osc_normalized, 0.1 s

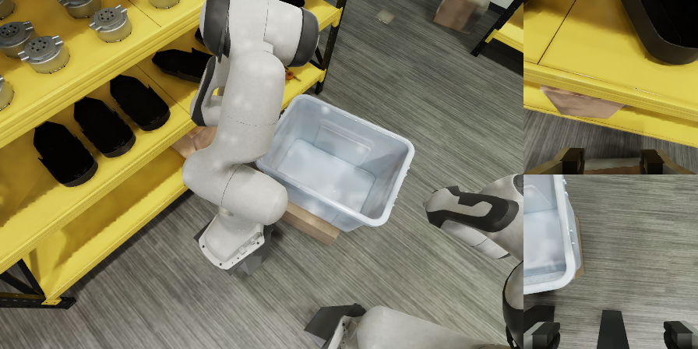R 383 -215 556, 0 0 -100, 8 -100 0, 76. L 286 617 473, 11 42 -90, 97 14 18, 38. Camera -146 26 1377, 31 29 -91, 68 -73 0

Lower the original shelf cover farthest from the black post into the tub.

[0.000, 0.000, 0.000, 0.000, 0.000, 0.000, -0.95, 0.027, 0.157, -0.005, 0.003, 0.002, 0.002, 0.01]
